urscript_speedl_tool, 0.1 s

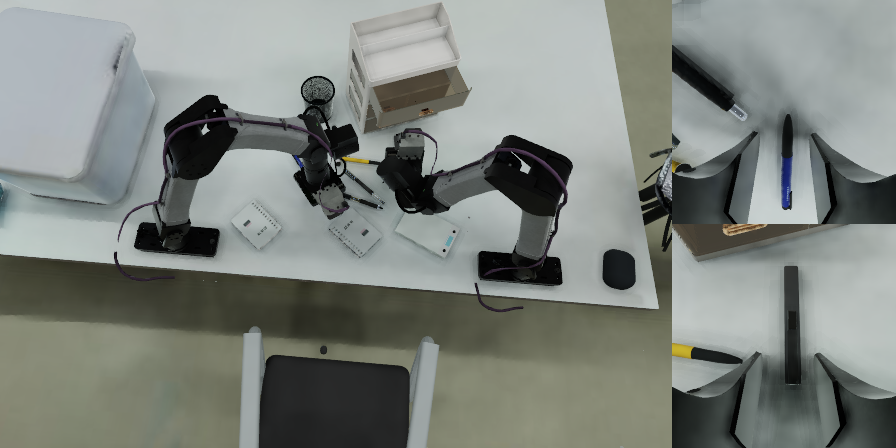R 182 1017 552, -2 44 90, 100 1 2, 42. L -35 1021 480, 10 98 -17, -87 0 -48, 42. Camera 1036, 2 94 35, 100 -2 0

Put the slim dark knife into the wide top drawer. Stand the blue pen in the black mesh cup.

speedl(in_tool([0.000, 0.000, 0.000, 0.00, 0.00, 0.00]), a=5) # right
rq_move(132) # right
speedl(in_tool([0.000, 0.000, 0.000, 0.00, 0.00, 0.00]), a=5) # left
rq_move(132) # left
